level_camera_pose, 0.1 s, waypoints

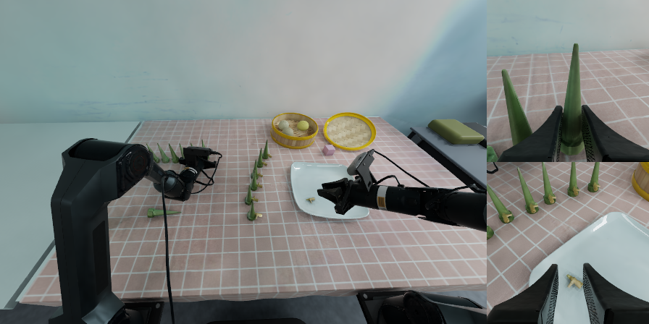R 243 414 280, -56 60 57, 71 1 70, 23. L -162 466 498, 17 18 97, 99 0 -17, 17. Camera 515, 0 72 69, 100 0 0
R561603320444560557571501570023 L460617374517518597599500483017

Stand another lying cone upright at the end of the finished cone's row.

R561604320443560557571501570023 L459619374517518597598501483000
